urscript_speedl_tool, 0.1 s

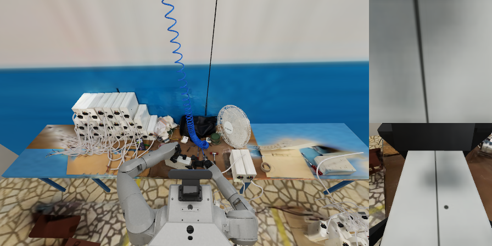R -8 1288 705, -87 37 33, 36 1 93, 88. L -124 1284 750, -7 100 3, -38 0 -93, 89. Camera 1424, -2 72 69, 100 3 0

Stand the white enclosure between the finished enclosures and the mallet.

speedl(in_tool([-0.013, -0.013, 0.001, 0.01, -0.07, 0.09]), a=5) # right
rq_move(0) # right
speedl(in_tool([0.000, 0.000, 0.000, 0.00, 0.00, 0.00]), a=5) # left
rq_move(1) # left
